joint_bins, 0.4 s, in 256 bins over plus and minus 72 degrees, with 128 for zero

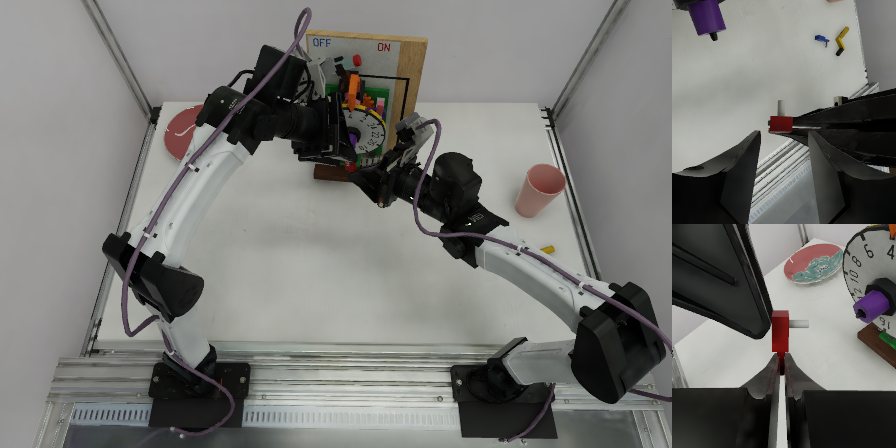R joints 35 77 53 20 -19 16, 315 -8 296, 58 81 -7, 76 -57 -32, 6. L joints -31 102 121 -63 21 -28, 328 21 331, 38 -65 -66, -34 -76 55, 41. Camera -169 18 962, 49 2 -87, 1 -100 -1

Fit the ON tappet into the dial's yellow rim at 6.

128 128 128 128 128 128 0 127 129 126 131 128 127 117
